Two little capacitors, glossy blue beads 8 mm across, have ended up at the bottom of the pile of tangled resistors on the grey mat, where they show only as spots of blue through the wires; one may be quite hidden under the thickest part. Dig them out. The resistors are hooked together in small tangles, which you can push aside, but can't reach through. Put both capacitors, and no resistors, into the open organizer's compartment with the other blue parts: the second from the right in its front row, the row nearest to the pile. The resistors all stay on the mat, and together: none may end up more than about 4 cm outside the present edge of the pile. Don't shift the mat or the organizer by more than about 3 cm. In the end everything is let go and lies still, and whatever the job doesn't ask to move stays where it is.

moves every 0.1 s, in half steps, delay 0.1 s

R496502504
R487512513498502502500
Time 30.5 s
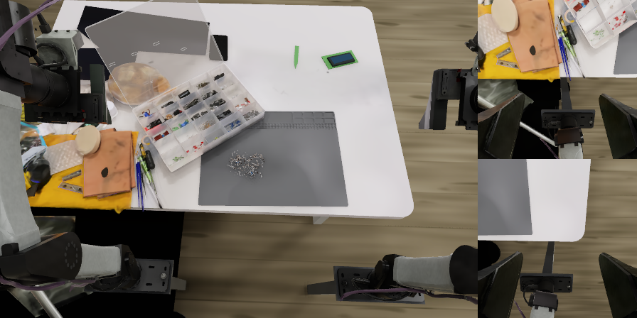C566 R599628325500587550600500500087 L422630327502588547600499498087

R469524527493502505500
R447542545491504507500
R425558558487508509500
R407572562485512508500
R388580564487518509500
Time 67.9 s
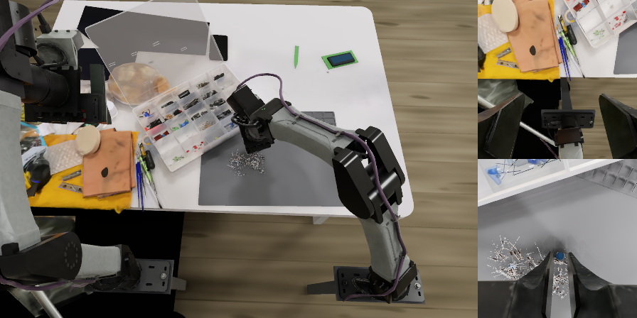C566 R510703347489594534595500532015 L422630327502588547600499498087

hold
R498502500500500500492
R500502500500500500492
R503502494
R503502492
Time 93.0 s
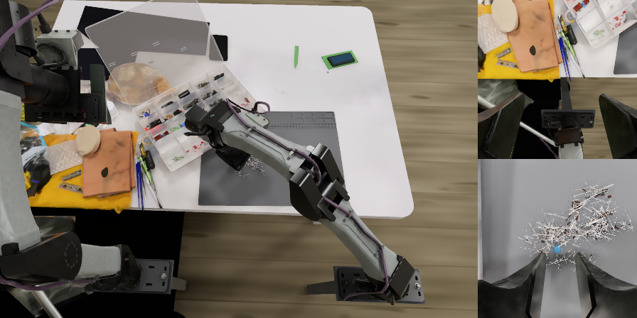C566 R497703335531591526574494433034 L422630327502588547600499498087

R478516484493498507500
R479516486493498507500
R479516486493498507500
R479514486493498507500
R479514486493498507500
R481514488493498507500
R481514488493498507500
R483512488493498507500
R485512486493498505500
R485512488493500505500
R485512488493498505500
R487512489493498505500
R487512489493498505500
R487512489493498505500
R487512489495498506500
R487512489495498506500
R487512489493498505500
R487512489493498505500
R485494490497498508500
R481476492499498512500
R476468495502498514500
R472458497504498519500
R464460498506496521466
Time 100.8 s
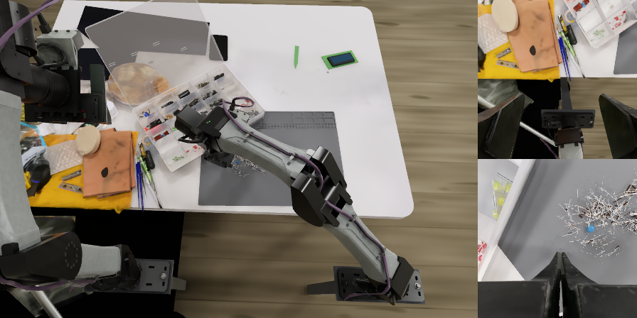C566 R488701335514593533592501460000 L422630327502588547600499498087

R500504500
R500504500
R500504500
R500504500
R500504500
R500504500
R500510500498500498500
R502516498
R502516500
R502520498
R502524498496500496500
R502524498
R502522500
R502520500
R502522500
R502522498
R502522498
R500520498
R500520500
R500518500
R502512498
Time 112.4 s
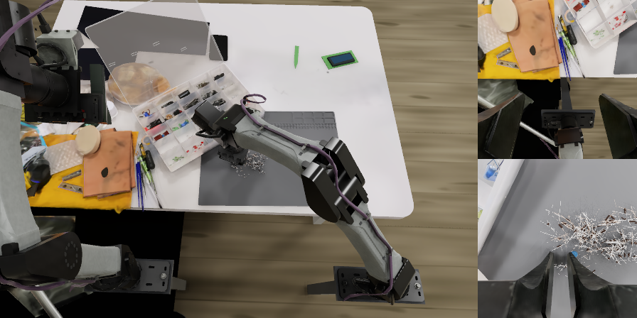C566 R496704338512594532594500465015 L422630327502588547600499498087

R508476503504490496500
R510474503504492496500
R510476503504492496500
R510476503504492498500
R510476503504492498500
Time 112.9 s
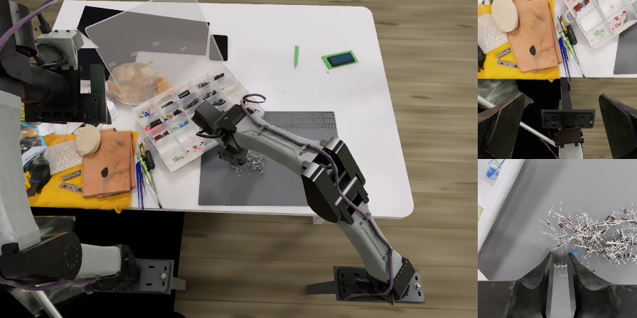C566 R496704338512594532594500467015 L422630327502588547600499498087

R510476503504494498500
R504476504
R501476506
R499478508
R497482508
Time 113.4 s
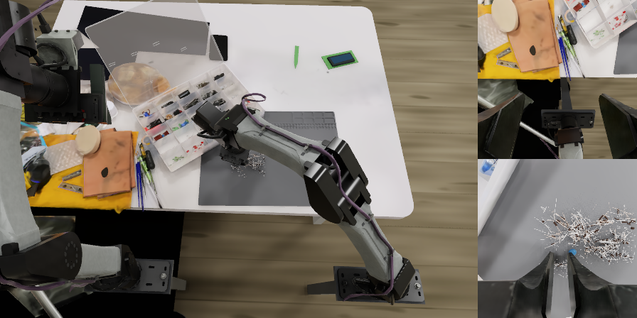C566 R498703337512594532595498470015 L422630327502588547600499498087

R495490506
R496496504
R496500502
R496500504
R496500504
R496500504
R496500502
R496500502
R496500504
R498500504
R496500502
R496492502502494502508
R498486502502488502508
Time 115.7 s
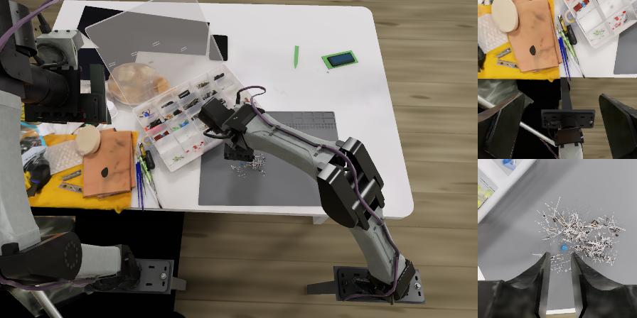C566 R500699338506593537599498489023 L422630327502588547600499498087

R497522494494494503500
R497522494494494503500
R499522494496494502500
R499522494496494502500
R500518496496496502500
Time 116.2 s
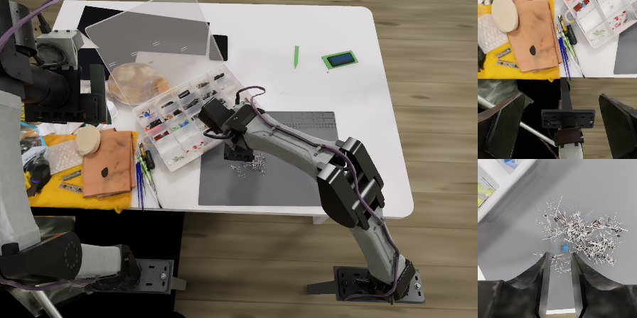C566 R500699338505593537599498490023 L422630327502588547600499498087

R498512498
R498506500
R500506498
R500506496
R502504498
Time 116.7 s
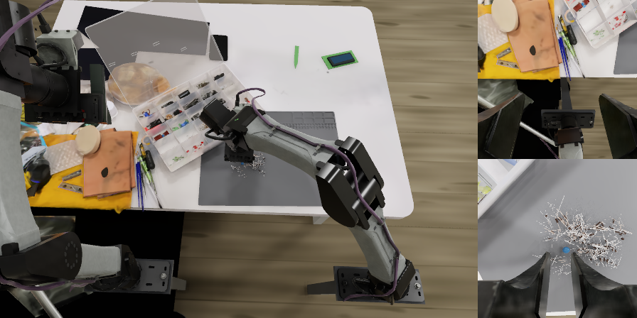C566 R499701337503593535600500492023 L422630327502588547600499498087

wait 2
R502508498
R502514496498500496500
R502518496
R502520496496500496500
R504524496497500494500
R504530496495500493500
R504530496495500493500
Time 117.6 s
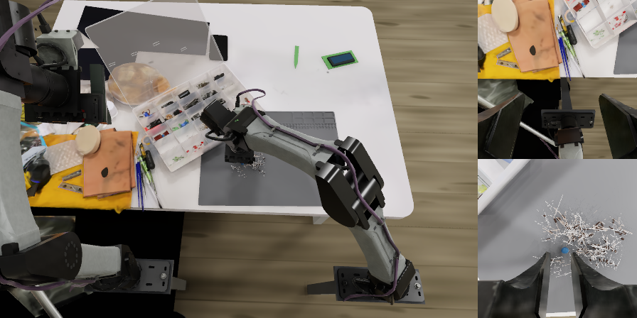C566 R500701337504594535600499492023 L422630327502588547600499498087

R504526496495500493500
R502520496496500496500
R502516498
R502516498
R502516498
R502516498
R502516498
R500514498
R502514498
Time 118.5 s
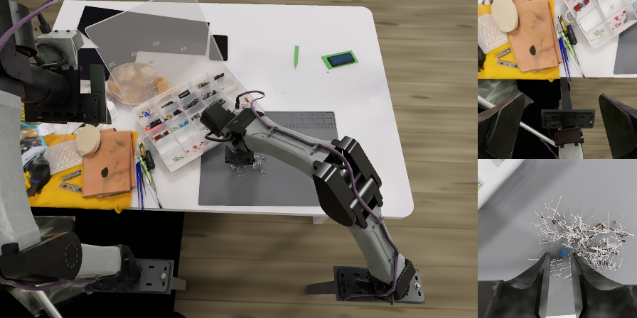C566 R500703337505594534600498492023 L422630327502588547600499498087

R502514498
R502512498
R502512498
R502512498
R502512498
R502512498
R502512498
R502512498
R500512500
R498512500
R498512502498500498492
R496512504498500498492
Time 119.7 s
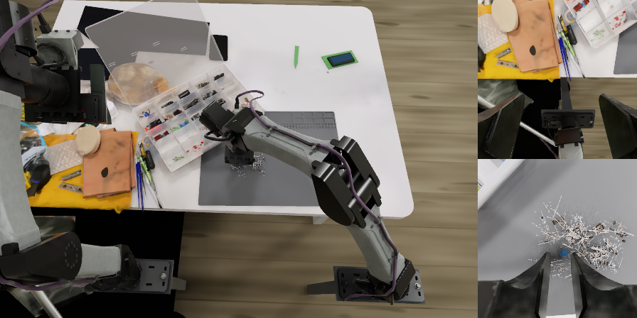C566 R500703337506594533600497492022 L422630327502588547600499498087

R494512503500502500491
R489512505502502502495
R489512507
R489512507
R489512507
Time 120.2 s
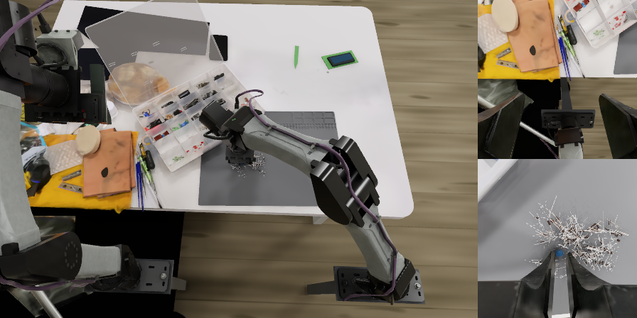C566 R501703337508594532600494493013 L422630327502588547600499498087

R487512507
R487512507
R489512507
R489512507
R489512507
R487512507
R487512507
R489512507
R489512509502502504500
R489512507
R487512507
R487512507501502506500
R487512507501502506500
R487508507501502506500
R485506504501502506500
R483504506501502506500
R481502506501502506500
R481500506501502506500
R481500506503502506500
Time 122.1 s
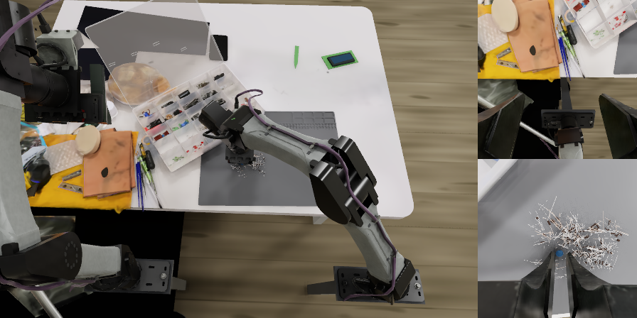C566 R501703337509594532599493493013 L422630327502588547600499498087

R481500506503502506500
R483500508503502506500
R483500508503502506500
R483500508503502506500
R483500508503502508500
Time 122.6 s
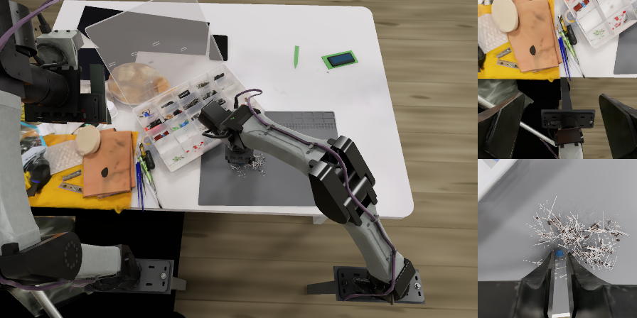C566 R501703337509595531599493493013 L422630327502588547600499498087

R483500508503502508500
R483500508505502509500
R483500508505502509500
R485500506503502506500
R485500506503502506500
R485500508503502506500
R485500506503502506500
R485500506503502506500
R481500506503502506500
R479500506503502506500
R477500506503502506500
R477502506503502506500
R478502502503502506500
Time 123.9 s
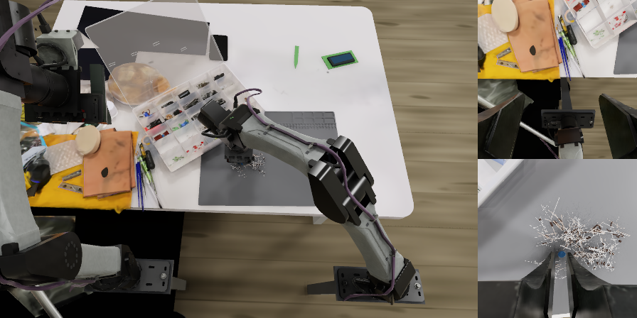C566 R500703337509594532599493492013 L422630327502588547600499498087

R478502500503502506500
R480502498
R480502498
R482502498
R482502498
R482502498
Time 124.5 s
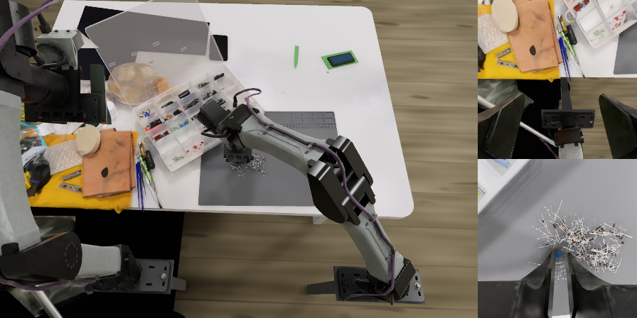C566 R500703338508594532599494492013 L422630327502588547600499498087

R482502498
R497496492
R497496492
R497496492
R497496492
R497496492
R497496492
R497496492
R497496492
R497496492
R497496492
R497500492
R497502492498500498500
R497502492498500498495
R497502492498500498495
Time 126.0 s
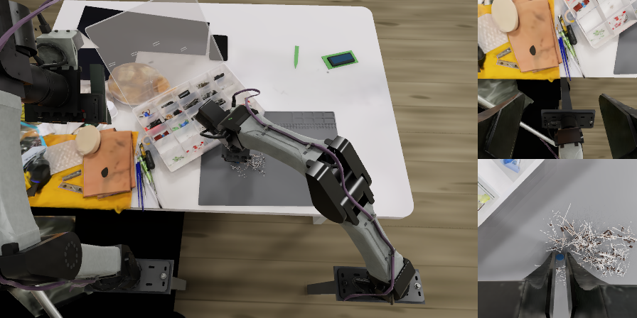C566 R498704339506594533600496491009 L422630327502588547600499498087

R501502490
R501502490
R501502490
R501502490
R499486494500500500506
R496470496502500504500
R492450497505500509500
R490430501509500511500
R490432499509500511500
R492434499507500511500
R500434498505500507500
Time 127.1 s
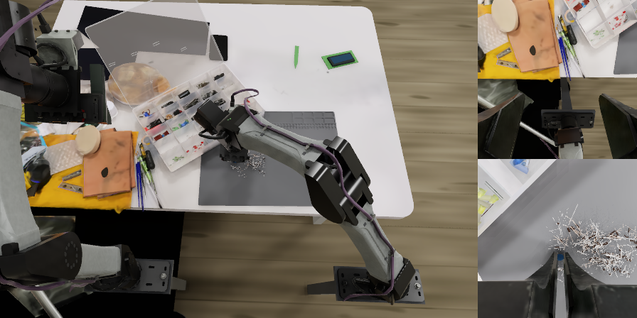C566 R496704339504594535600499491007 L422630327502588547600499498087

R510436497
R514436500
R514434500
R514436500
R512440501
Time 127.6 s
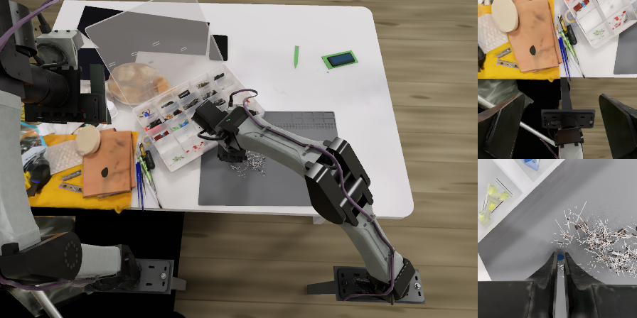C566 R494703339502594535600501491007 L422630327502588547600499498087

R510454503
R508478501
R510500499
R510512499
R508512501
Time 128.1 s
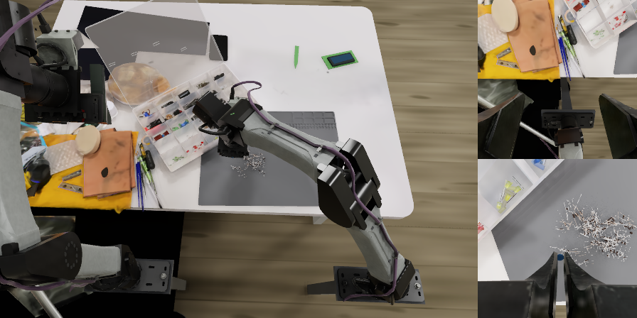C566 R495695338500593537600504491007 L422630327502588547600499498087

R504510500
R504510500
R504510500
R504510500
R502510500
R502510500
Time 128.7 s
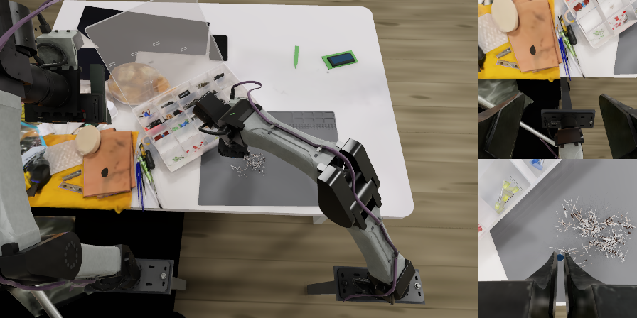C566 R495694339501593537600503491007 L422630327502588547600499498087

R502510498
R497488506504494504500
R493466513507490509500
R487444527513480513500
R477420544518470522500
R472406557523462527500
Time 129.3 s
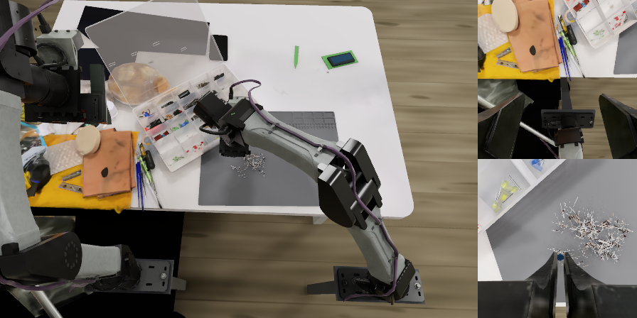C566 R496694340500592538600502497007 L422630327502588547600499498087

R467402563527456529500
R463414562527452525500
R461426560528448521500
R461440560528446517500
R463444564530446517500
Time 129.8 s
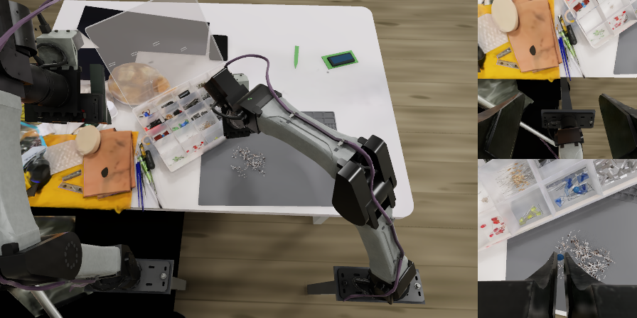C566 R495684351482587547597508522007 L422630327502588547600499498087

R462448568535446516500
R462454570535446514500
R463466566535448510500
R465478561531452509500
R467486545523464509500
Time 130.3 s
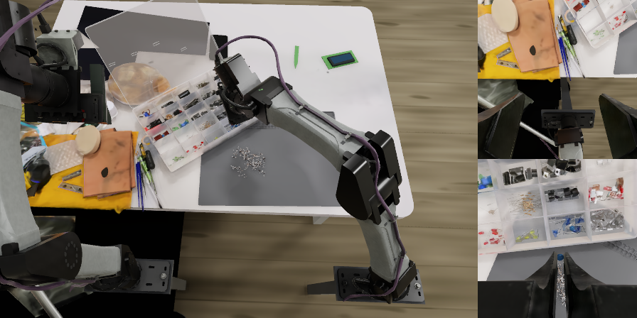C566 R494679362468579553587503549007 L422630327502588547600499498087

R468504533515472508500
R471518523509478507500
R472524519505482507500
R474532515501488506500
R479538512499492506500
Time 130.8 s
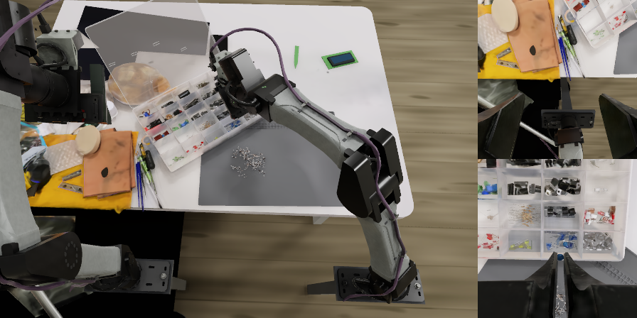C566 R493678367462575554580498559007 L422630327502588547600499498087

R479536510497492506500
R477530510499494508500
R477530510497494508500
R477530510497494508500
R479526510499494508500
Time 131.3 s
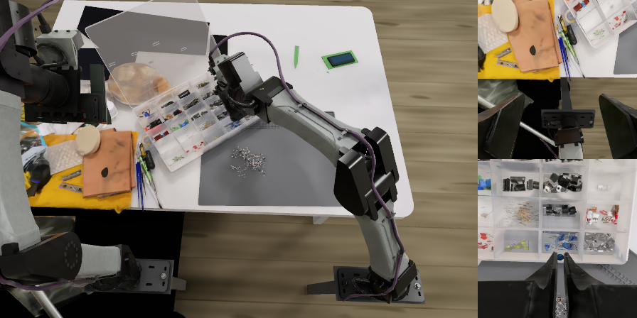C566 R493682367463576553580497560007 L422630327502588547600499498087

R479520510499494510500
R477512510501494510500
R477512510501494510500
R479512510501494510500
R479512510501494510500
R481512508499496508500
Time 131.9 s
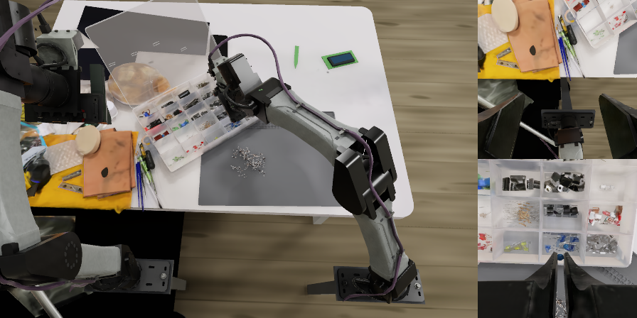C566 R492683367461576552579498561007 L422630327502588547600499498087

R487512505
R492506501
R496496502
R498490502
R500492502
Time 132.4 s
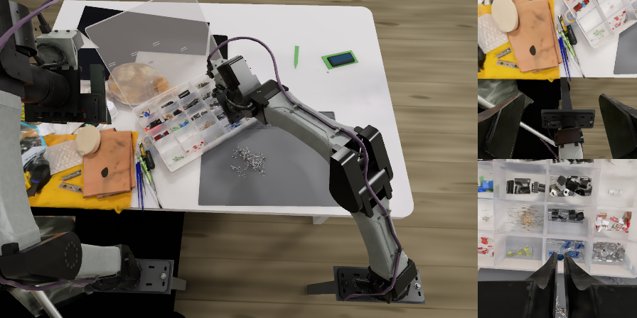C566 R490686368459576551578501562007 L422630327502588547600499498087

R500492502
R500492502
R500492500
R500492500
R500492502
R500494502
R500494502
R502512500498500498500
R502530498496500496500
R504546498495500493500
R504560496491500491500
R504566496491500491500
R504550496493500493500
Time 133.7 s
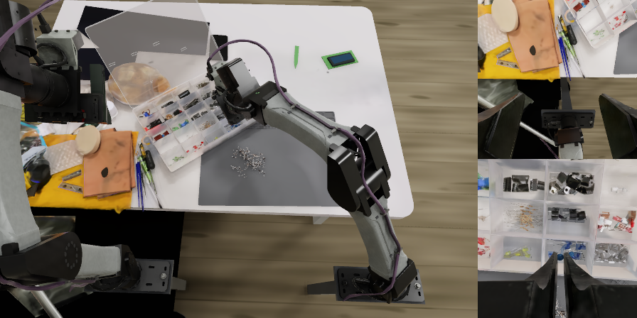C566 R490690368460577549578501562007 L422630327502588547600499498087

R504536496494500495500
R502528498
R504532496496500496500
R504538496494500495500
R504540496494500495500
R504542496495500493500
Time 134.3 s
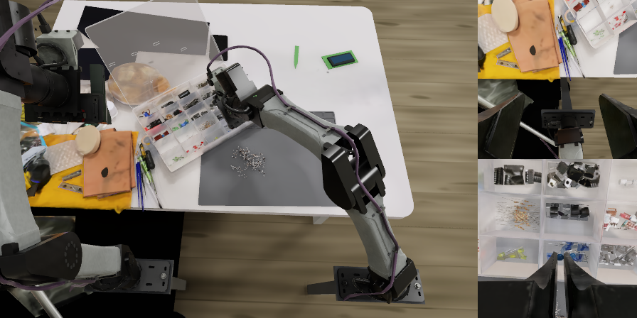C566 R491695367462579547578501562007 L422630327502588547600499498087

R504540496495500493500
R504532496496500496500
R502524496
R502520498
R502520498
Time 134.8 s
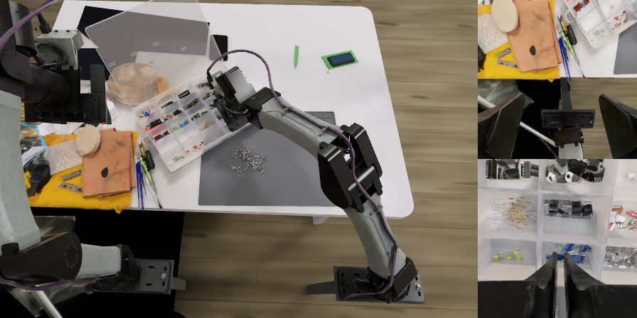C566 R491698367463581546578501562007 L422630327502588547600499498087

R502518498
R502518498
R502518496
R502514496
R502508496
R502504496
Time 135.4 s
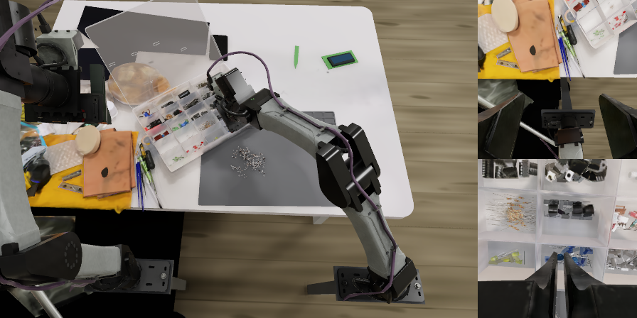C566 R491700367463581545578501562007 L422630327502588547600499498087

R502506496
R502506496
R502504496
hold
R502502498498500500514
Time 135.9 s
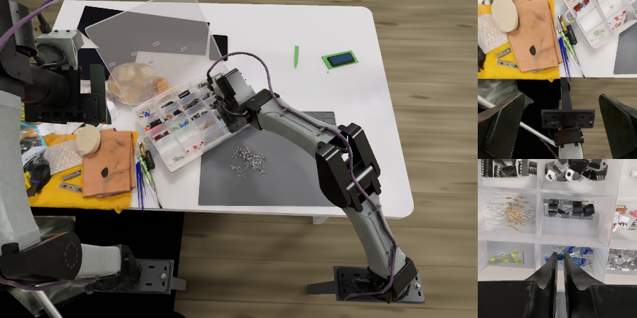C566 R491700367463581545578501562007 L422630327502588547600499498087

R502500498498500500509
R502502498498500498505
hold
hold
hold
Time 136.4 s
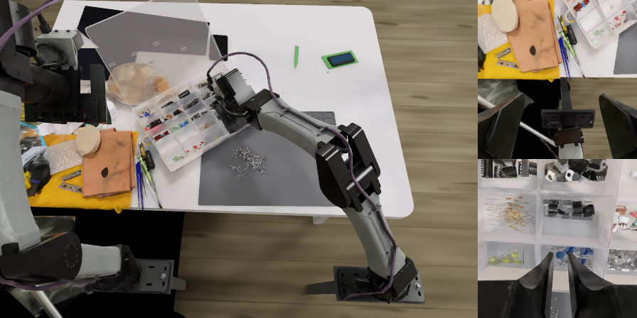C566 R491700367463581545578501562016 L422630327502588547600499498087

hold
R500484498500500500500
R498468502504500502500
R498446504507500507500
R495424506509500509500
R493402505513500511500
R493376507516500516500
R497352508520500518500
R499334510524500521500
R499358510522500518500
R516368502518500516500
R535380494515500514500
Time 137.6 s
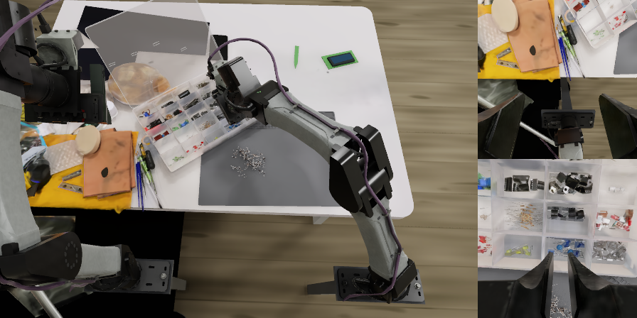C566 R491686368459576550578501562016 L422630327502588547600499498087

R550382483513500511500
R556372480515500512500
R555372476517498514540
R551378471517496514540
R543402472515494512540
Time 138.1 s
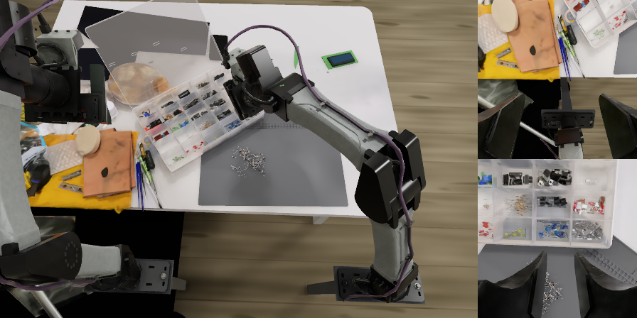C566 R501673365458573554580501560044 L422630327502588547600499498087

R533420477513494509532
R524434482511494507525
R520442484511494507510
R518442484511496507500
R513440487511496509500
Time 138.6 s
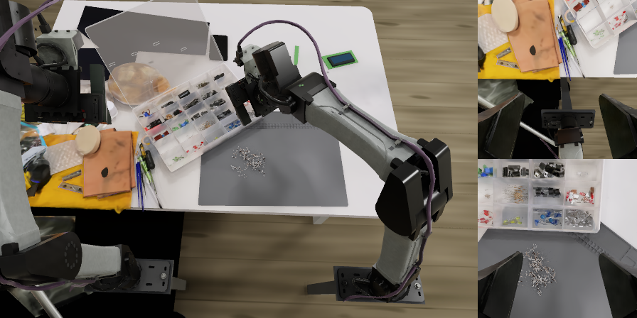C566 R507668362457572554579501561087 L422630327502588547600499498087

R511436489511496509500
R513436487511496509500
R518440486511496509500
R516442486511496507500
R509444489511496507500
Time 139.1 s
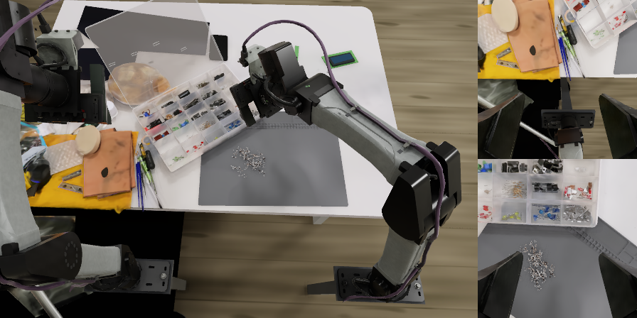C566 R509666360457572554579502561087 L422630327502588547600499498087

R505444492511496507500
R503448492511496507500
R503448492511496509500
R503446492511496509500
R500450496511496509500
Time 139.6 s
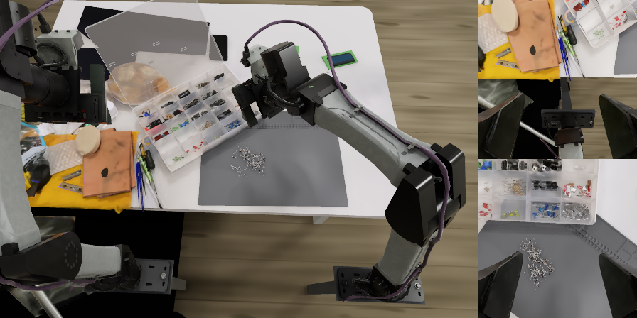C566 R510665359457572554579502561087 L422630327502588547600499498087

R498460502509498507500
R498482504506498505500
R497498506
R497502506
R498502504
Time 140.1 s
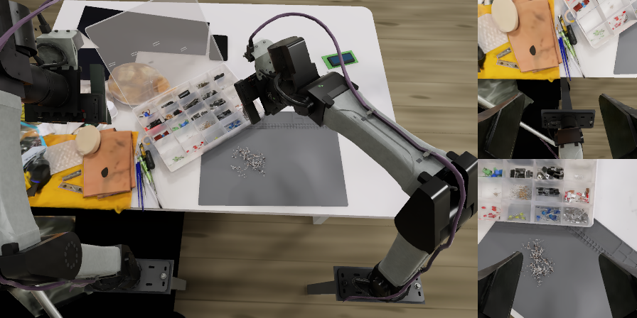C566 R510659359453568556578502562087 L422630327502588547600499498087

R496504504
R498504502
hold
R498504500
R498504500
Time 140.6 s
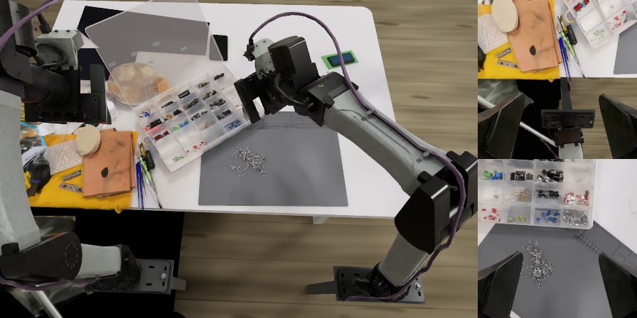C566 R510659359453567557578502562087 L422630327502588547600499498087

R500504500
R500504500
R500504500
R500504500
R500504500
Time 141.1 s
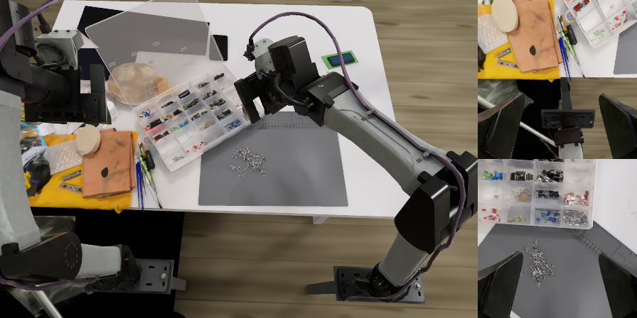C566 R510659359453567557578502562087 L422630327502588547600499498087

R500504500
R500504500
R500504500
R500504500
R500504500
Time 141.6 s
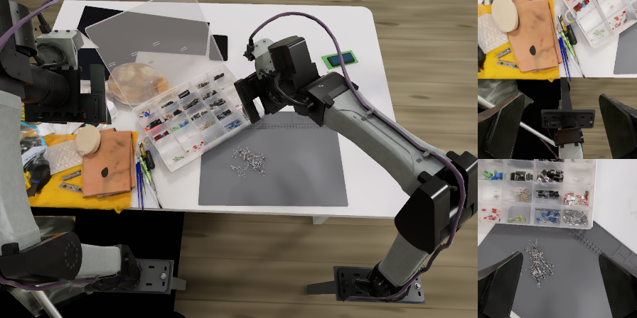C566 R510659359453567557578502562087 L422630327502588547600499498087

hold
R500504500
done
